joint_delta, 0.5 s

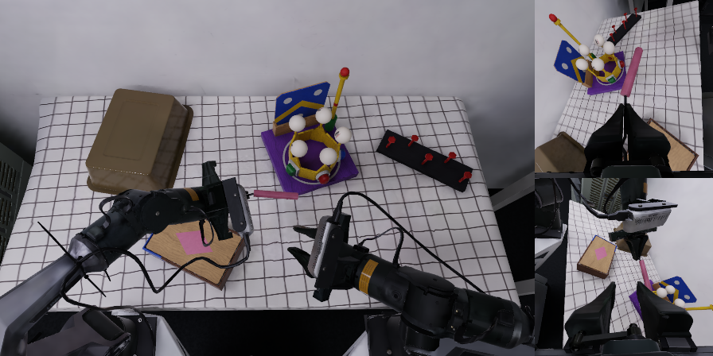R joints 73 48 -37 -35 31 5, 145 -61 266, 51 66 -54, 84 -25 49, 31. L joints -36 72 -50 -33 32 69, 246 41 215, 37 -60 -71, -93 -22 -30, 3. Camera 0 3 850, 41 -2 -91, -1 -100 1

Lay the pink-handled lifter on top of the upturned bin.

R501496499510511492499 L598556457479523495497
